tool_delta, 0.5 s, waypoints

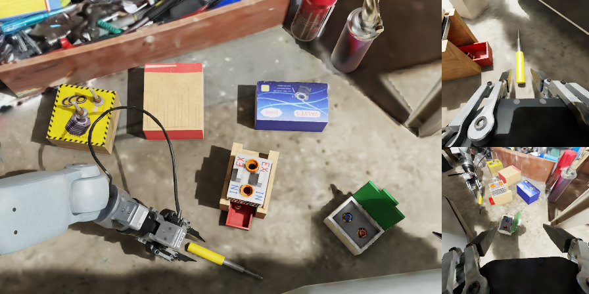R 384 932 139, -59 71 39, 55 0 83, 96. L -49 1149 87, 65 70 -28, -40 0 -92, 41. Camera 1177, 0 97 26, 100 0 0

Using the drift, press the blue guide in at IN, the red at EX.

R500500500500500500501 L499500517500500500501
